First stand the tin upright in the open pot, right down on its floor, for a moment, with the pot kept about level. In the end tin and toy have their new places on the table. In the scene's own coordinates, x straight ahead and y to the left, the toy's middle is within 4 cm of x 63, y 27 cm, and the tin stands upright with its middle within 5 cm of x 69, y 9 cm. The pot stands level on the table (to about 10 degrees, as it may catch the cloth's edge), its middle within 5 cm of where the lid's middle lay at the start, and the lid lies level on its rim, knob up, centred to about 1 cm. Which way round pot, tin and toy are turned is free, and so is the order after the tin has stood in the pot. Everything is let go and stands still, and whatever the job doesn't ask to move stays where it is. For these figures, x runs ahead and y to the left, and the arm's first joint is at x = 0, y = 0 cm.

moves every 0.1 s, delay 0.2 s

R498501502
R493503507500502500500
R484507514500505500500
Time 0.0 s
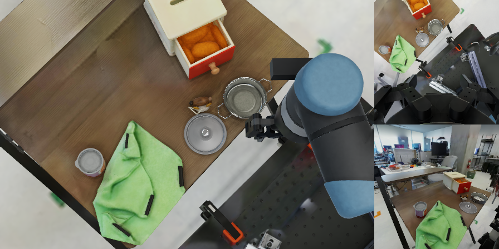C576 R539756306498600501600502501085

R474511521499507500500
R464517527499509500500
R455523530499511500500
R446531531499513499500
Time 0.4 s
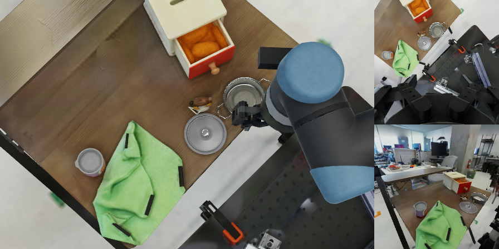C576 R529760314498600501600502492085

R438539529499514499500
R431547526499515499500
R425555520499516500500
R421563513499516500500
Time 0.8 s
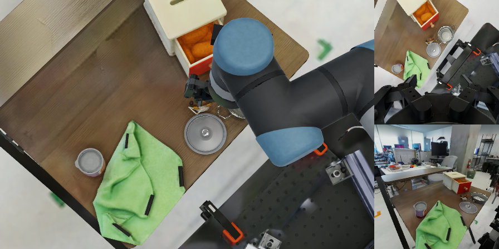C576 R510772324499600500597501476085

R420570504499516499500
R422575495500516499500
R425578487500516499500
R432579480500515499500
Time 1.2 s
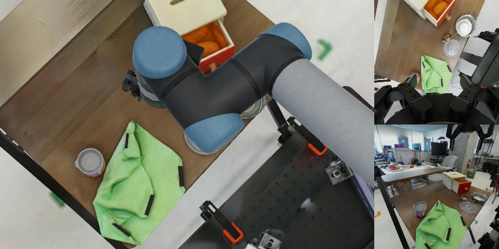C576 R477800327499600500589501455085

R439577475499513499500
R449573471499512499500
R458565471499511500500
R468555473500509499500
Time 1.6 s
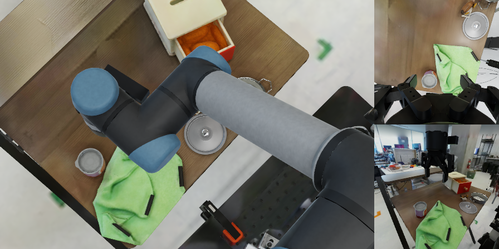C576 R455827318500600500580500440085

R477542479500506499500
R487526486500504499500
R495512493
R499504497
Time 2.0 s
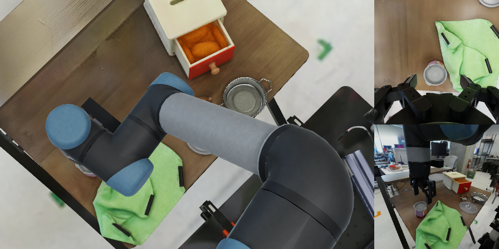C576 R447840312500600500576500434085

R500503498
R500503498
R501502499
hold
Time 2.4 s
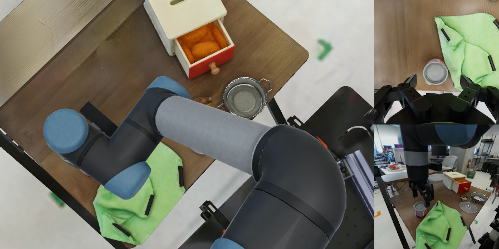C576 R447841312500600500575500434085

hold
R499506501500500500495
R497511503500500500495
R496515505500500500495
R497510504
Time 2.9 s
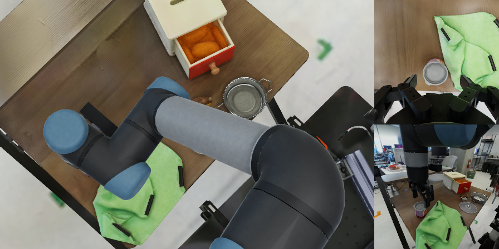C576 R446844312500600500575500434080

R499510503
R499510502
R500509501
R500509501
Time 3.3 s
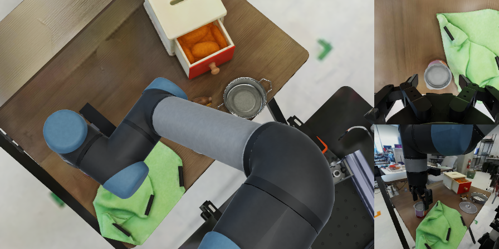C576 R446847313500600500575500434080

R500509501
R500509501
R500506501
R500504501
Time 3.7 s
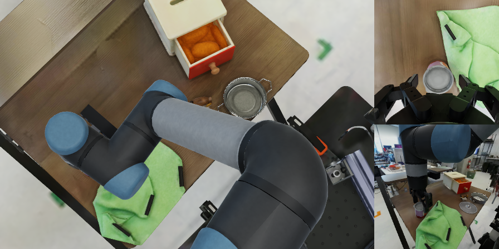C576 R446850313500600500575500434080

R500503501
hold
R500500501500500500460
R500499501500500500460
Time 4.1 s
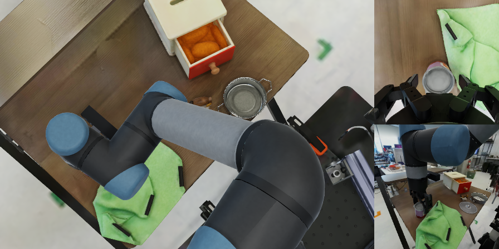C576 R446852313500600500575500434080

R500499500500500500460
R500499500500500500460
R500499500500500500460
R500499500500500500460
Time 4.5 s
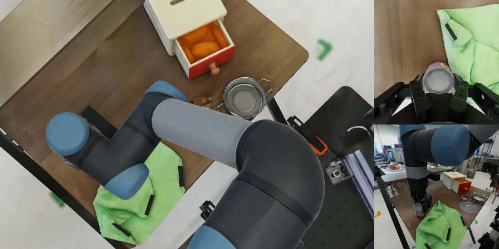C576 R446852313501600500575500434054

R500499500500500500460
hold
R500496500
R500493500
R498489504
R497486507
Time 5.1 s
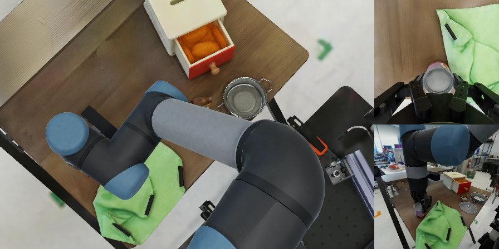C576 R446850313501600500575499434054

R496484509
R496486507
R497491505
R498495502
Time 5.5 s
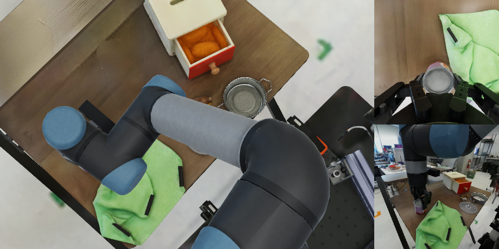C576 R445847315501600500575499434054

R499497501
R499497501
R500498501
hold
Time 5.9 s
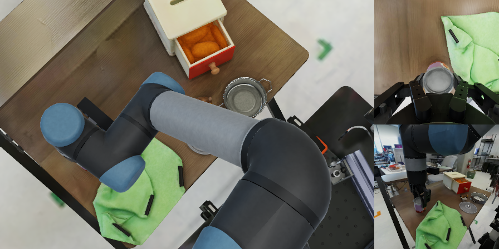C576 R444846316501600500575499434054

hold
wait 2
R509498508
R534493530
R570487557
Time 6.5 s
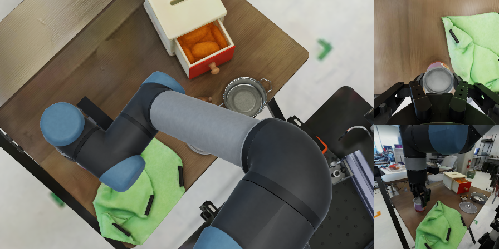C576 R445845316501600500575500434054

R604482574
R629480574
R642481562
R641484543
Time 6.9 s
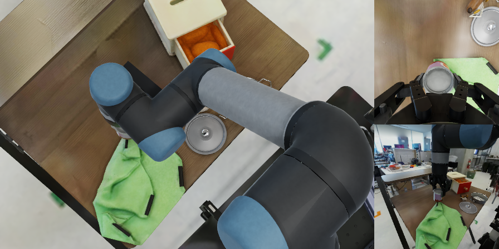C576 R485839342500600500575500434054

R627487524
R600491509
R563495502
R527499499
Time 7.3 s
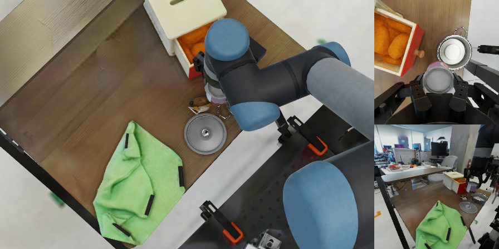C576 R526834351500600500575500434054

R506501499
hold
hold
hold
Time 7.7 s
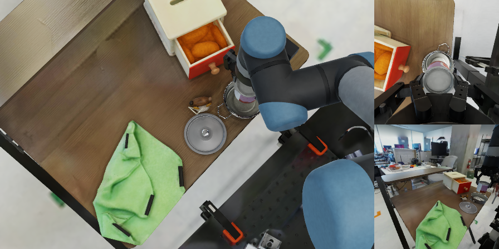C576 R532834351500600500575500434054

hold
R500507499
R500513499
R500517500
R500518500
R500514500
R500514499
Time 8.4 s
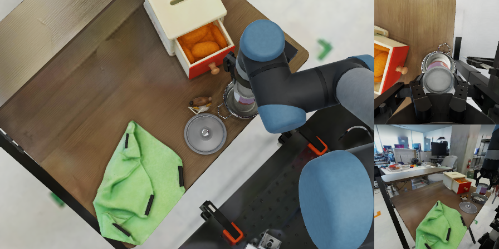C576 R532839351500600500575500434054

R500515499
R500518499
R501518499
R501514499
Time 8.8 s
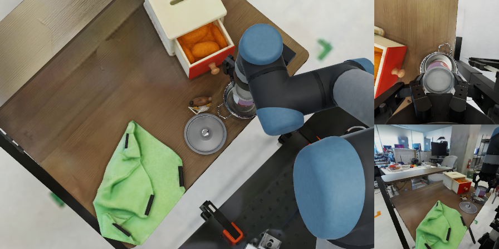C576 R532844351500600500575500434054

R500513499
R500513500
R500510499
R501507499
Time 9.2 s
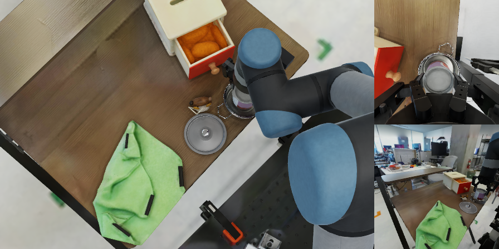C576 R532848351500600500575500434054

R501505499
R501504500
R500503500
hold
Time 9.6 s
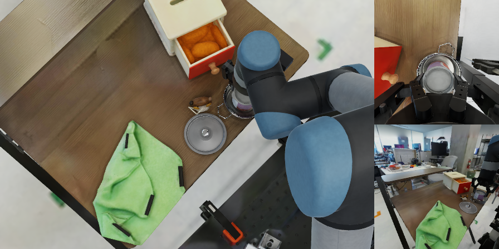C576 R532850351500600500575500434054

hold
R501501500500500500516
R501501500500500500516
R500501500500500500516
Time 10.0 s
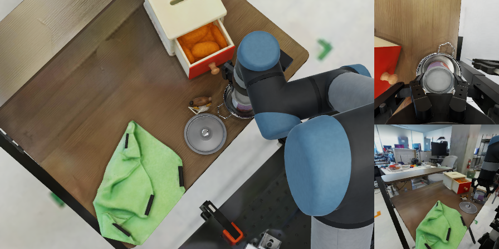C576 R532850351500600500575500434055

R500501500500500500512
R500502500
R500503500
R500503500
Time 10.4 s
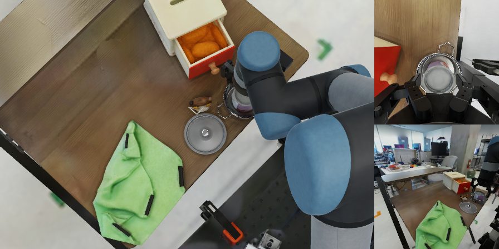C576 R532851351500600500575500434069

hold
hold
hold
hold
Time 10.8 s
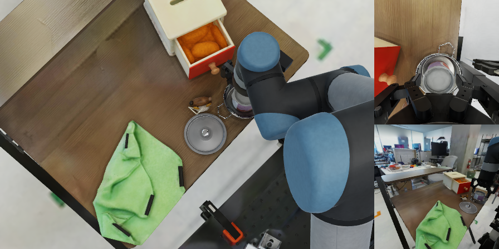C576 R532851351500600500575500434069

hold
R500500500500500500460
R500500500500500500460
R500500500500500500460
R500499500499500500460
R500499500499500500460
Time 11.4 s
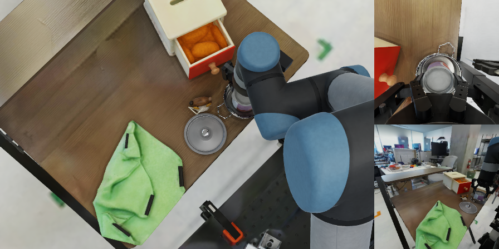C576 R532851351500600500575500434054

R500499500500500500460
R500496501501500500460
R500493500
R500488500
